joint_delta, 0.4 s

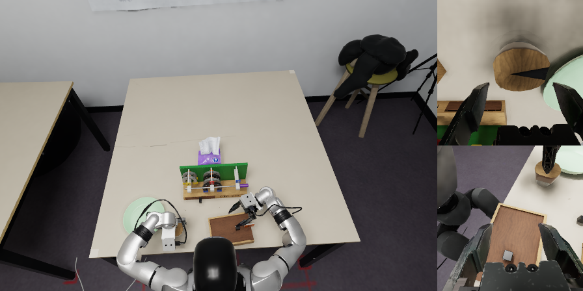R joints -59 -56 39 12 41 4 91, 244 -72 148, -32 79 -52, 93 38 1, 56. L joints -67 77 -54 -9 19 -53 -79, 254 182 80, 20 1 -98, 1 100 1, 81. Camera -88 2 1150, 57 -3 -82, -7 -100 -1

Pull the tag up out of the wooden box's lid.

R355459736522424191508499 L463515444496505511536501
